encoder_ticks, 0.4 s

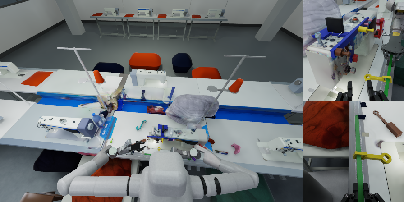R joints 27 74 -66 -130 36 13 26, 228 -65 111, 8 80 -59, 100 -10 1, 10. L joints -13 96 53 -121 -64 -26 -33, 295 142 207, 31 -93 -21, -95 -31 1, 26. Camera -42 72 1210, 64 0 -77, -1 -100 -1
2354,2895,1292,574,2460,2192,2349,10,1904,3142,2649,666,1320,1750,1677,26

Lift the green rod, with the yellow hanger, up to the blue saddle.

2360,2901,1297,564,2463,2196,2349,0,1904,3142,2649,666,1320,1750,1677,27
